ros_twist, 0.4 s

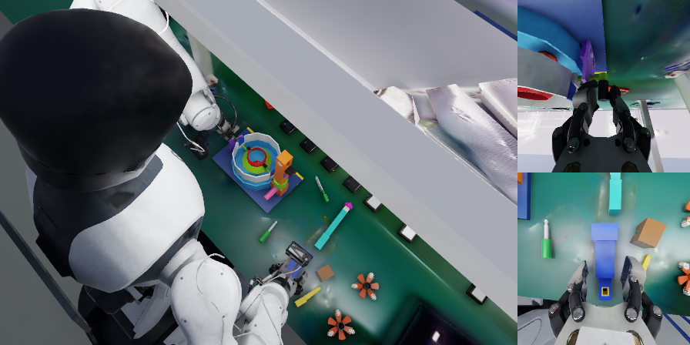R 190 -325 50, 59 7 -80, 12 -99 1, 64. L 356 128 112, 36 -2 -93, 7 100 1, 20. Camera 54 -318 1131, 24 25 -94, 71 -70 0

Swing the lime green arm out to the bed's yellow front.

right_twist: {linear: {x: 0.000, y: 0.000, z: 0.000}, angular: {x: 0.00, y: 0.00, z: 0.00}}
right_gripper: {position: 0.064}
left_twist: {linear: {x: -0.012, y: 0.000, z: 0.000}, angular: {x: -0.01, y: 0.00, z: -0.01}}
left_gripper: {position: 0.000}
